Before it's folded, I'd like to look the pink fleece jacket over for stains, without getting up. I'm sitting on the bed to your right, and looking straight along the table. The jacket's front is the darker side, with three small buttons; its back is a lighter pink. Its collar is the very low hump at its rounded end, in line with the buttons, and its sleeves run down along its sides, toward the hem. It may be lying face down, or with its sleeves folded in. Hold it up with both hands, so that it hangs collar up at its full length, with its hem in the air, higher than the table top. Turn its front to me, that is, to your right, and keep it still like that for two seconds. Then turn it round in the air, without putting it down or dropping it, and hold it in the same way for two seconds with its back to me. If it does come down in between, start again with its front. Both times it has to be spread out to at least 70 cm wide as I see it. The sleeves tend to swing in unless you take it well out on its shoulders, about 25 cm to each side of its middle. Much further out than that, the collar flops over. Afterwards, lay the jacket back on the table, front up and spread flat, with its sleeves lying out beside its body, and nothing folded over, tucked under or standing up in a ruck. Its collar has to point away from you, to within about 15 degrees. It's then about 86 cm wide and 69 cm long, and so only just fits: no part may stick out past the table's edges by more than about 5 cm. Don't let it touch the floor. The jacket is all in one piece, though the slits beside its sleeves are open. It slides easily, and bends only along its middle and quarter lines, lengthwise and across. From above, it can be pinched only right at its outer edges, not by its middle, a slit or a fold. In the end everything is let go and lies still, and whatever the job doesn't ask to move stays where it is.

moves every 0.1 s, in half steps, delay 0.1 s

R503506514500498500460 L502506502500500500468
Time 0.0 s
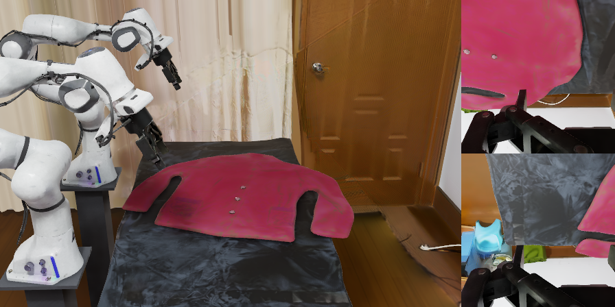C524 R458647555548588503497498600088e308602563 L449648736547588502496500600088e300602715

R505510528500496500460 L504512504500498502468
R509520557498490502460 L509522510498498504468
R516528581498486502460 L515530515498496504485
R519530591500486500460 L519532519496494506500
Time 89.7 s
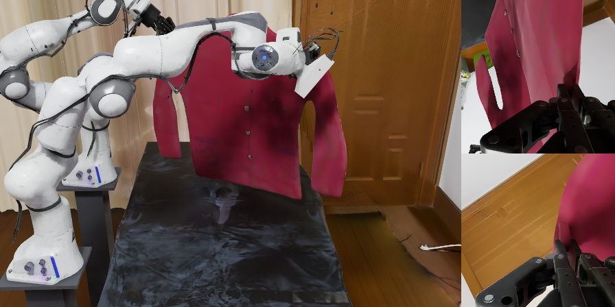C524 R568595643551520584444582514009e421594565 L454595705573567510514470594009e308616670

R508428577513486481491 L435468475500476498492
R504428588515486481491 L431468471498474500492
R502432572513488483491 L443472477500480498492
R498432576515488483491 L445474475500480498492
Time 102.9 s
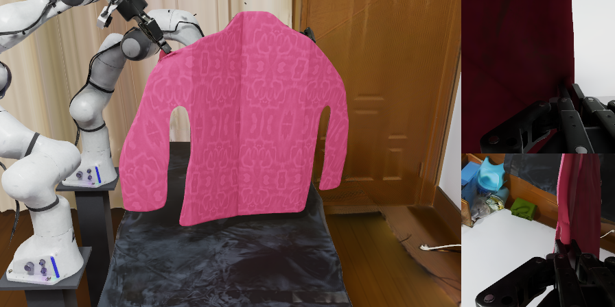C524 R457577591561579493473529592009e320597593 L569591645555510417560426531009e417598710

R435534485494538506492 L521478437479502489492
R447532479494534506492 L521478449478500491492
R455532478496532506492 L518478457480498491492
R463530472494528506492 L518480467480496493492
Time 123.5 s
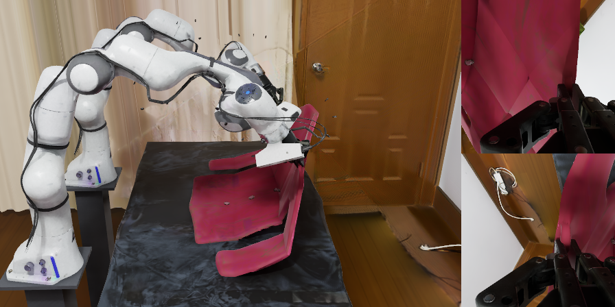C524 R555664593549577542413540529009e410587573 L551670725556565449582465545009e408590723

L496502500
hold
hold
hold
hold
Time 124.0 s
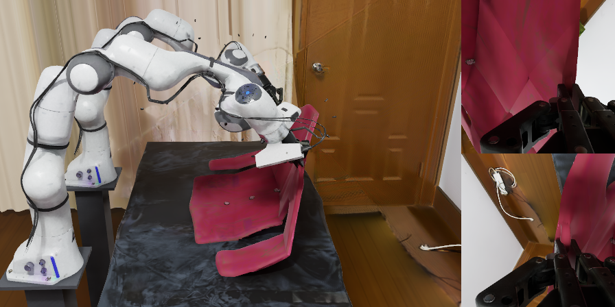C524 R554665593548577542413539529009e410587573 L551670725556565449582465545009e408591723

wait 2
R520512499 L520512503
R540522498 L540524506
R564540499500502500492 L564542507500498502492
R588558500500504502492 L588558508
R606572501 L606572509500496502492
R594562501 L596562509
R592568501500504502492 L594570507500492504492
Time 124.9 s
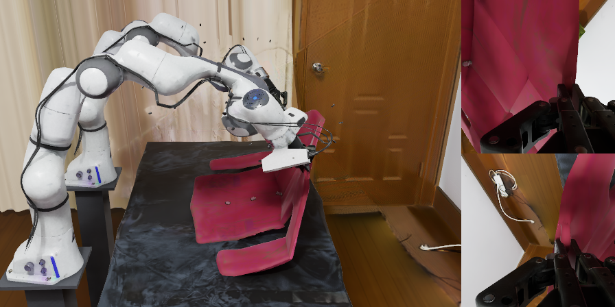C524 R561670594548577541413539529009e416591575 L557676725555566449583465544009e413595724

R588572498500506504492 L590576506500490504492
R588580498500506504492 L590582506500488506492
R572564498500506504492 L576566506500490504492
R562576497500506506492 L566576505502488506492
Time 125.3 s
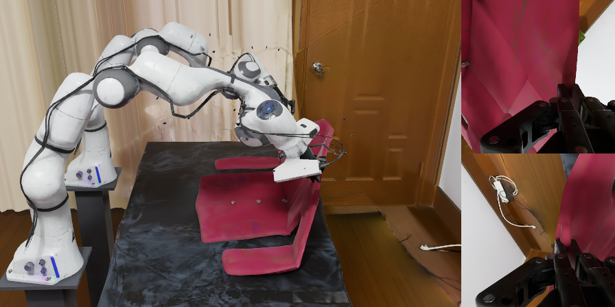C524 R569679595548579539413537531009e425599577 L565685726555567450583467546009e422603724

R550588495500508508492 L554590509503486510492
R540608494497508512492 L546608506503484512492
R530600496497506512492 L534604506505486512492
R526616501495508516492 L524628505507486520492
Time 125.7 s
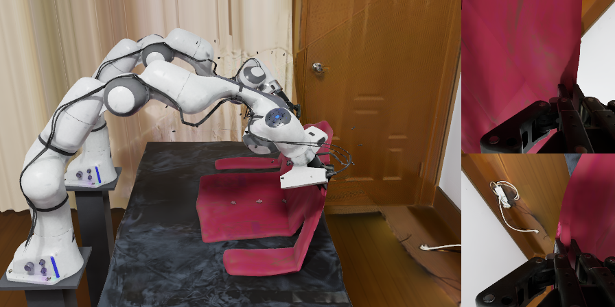C524 R574685594548579538413536534009e430605578 L571689726556568452581468549009e426609724

R518632503493508522492 L514650507509484528492
R516644503493510526492 L510666506508480534492
R518616501493508522492 L512642503509484526492
R516606499491510524492 L512628501511482529492
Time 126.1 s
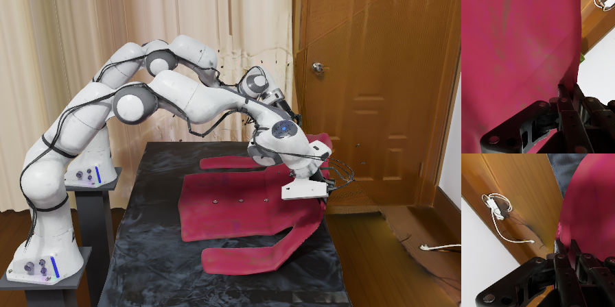C524 R575700595542584535412529537009e435612579 L571702727551574457581475553009e430614723

R512600499489514527492 L510612499512480531492
R510582499489514525492 L508592496513482529492
R496588498487514529492 L492590494514484533492
R484594497484516533492 L478592491516484539492
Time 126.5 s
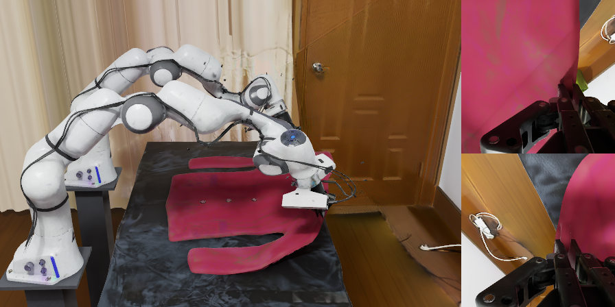C524 R574711595533589530410520540009e439619581 L569715728543583465579483558009e434621720

R468598496480518537492 L460594490520482545492
R460600496476518537492 L450592490524482547492
R450594498472518533492 L443586487528482543492
R448584495473516527492 L443578487528486537492
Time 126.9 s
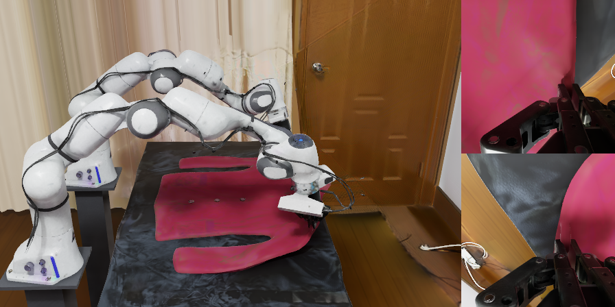C524 R567723596518596522410507544009e441624584 L562725729527593476577494563009e436625715

R454568494475514521492 L451564486525488529492
R456554492477512515492 L453554486521490523492
R457544488481512513491 L455544486519492519492
R459538488481510511491 L457538484515492517492
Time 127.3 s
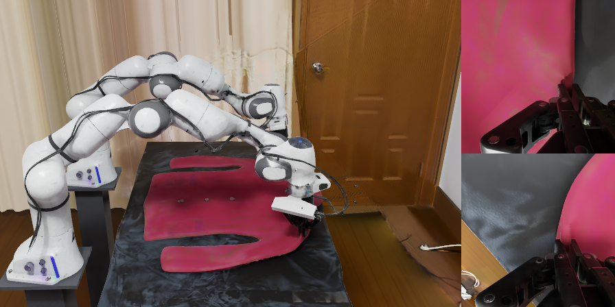C524 R561730597511599512411504546009e441627588 L555731729516598487575496566009e436626709

R461532486484510509491 L461534484513494515492e495500474
R465526484486510507491 L465530484511494513492
R469522484488510505491 L469526484509494510492
R471518483488510505491 L469522482508494508492
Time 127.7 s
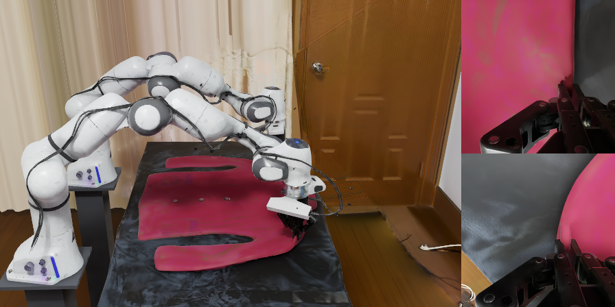C524 R556734597507600506412503547009e440627592 L551734729510599495575496566009e435626706

R471516483490510503491 L469520482508494508492
R471514483490510503491 L467516482508494508492
R473514483490508503491 L469514482508494506492
R479512485490508501491 L473512485506494506492
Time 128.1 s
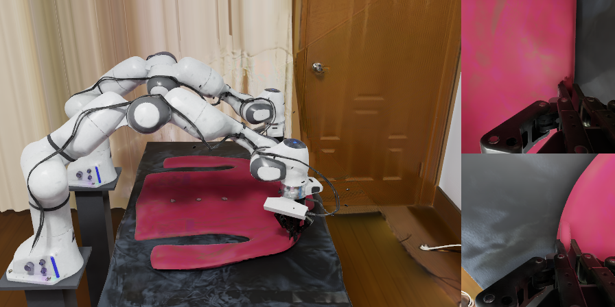C524 R553735597505600504412503547009e439626593 L549736729508600498575496566009e435626705

R485512485492508502491 L477514485504494504492
R489512485492508500491 L483514485504494504492
R491512486492508500491 L485514485504496504492
R493510484492508500491 L487514483504496504492
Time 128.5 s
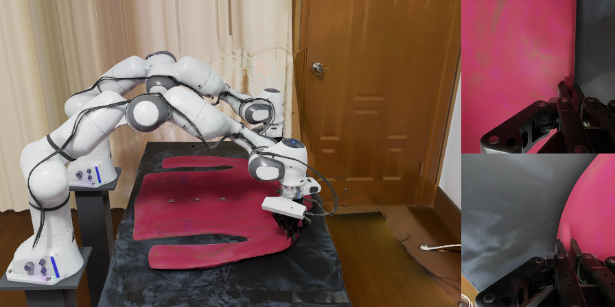C524 R552735597505600502412503547009e438625594 L547736729506600499575496566009e435625704

R493510484494508502491 L487514483502496504492
R493510486494506500491 L487512485
R497508488496504500491 L489512487
R499508488 L489512487
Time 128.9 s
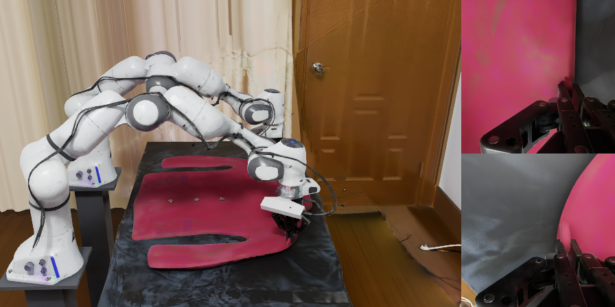C524 R551736597505600501413504549010e438624594 L547736729506600500575496567009e435625703

R500504490 L491510490
R500504492 L490510492
R500504494 L492508492
R502504494 L492508494
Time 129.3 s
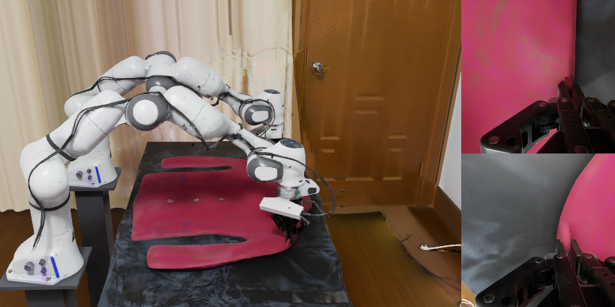C524 R550736596505600499414504550010e438624594 L546736728506600500574496567009e434625703

R502502494 L492508494
R502502496 L494506494
R502502496 L494506496
L496504496
L496504498
L496504498
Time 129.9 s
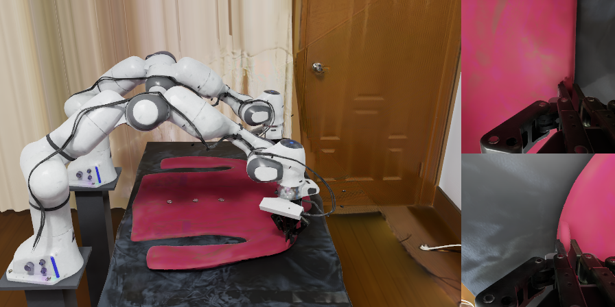C524 R550736595505600499414504550010e438624594 L546737728505600500574496567009e434625703

L498504498
hold
hold
R502502500500500500521 L498502500502498500522
R502502500500500500521 L498502500502498500522
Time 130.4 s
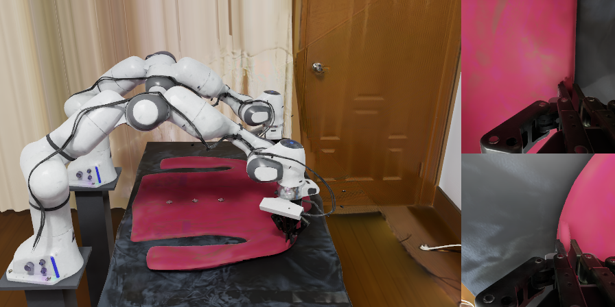C524 R550736595505600499414505550010e438624594 L545737727505600500574497567009e434625703

R502502500500500500521 L498502500502498500522
R502502502500498500512 L500502500500500500511
L502502506
L505500510
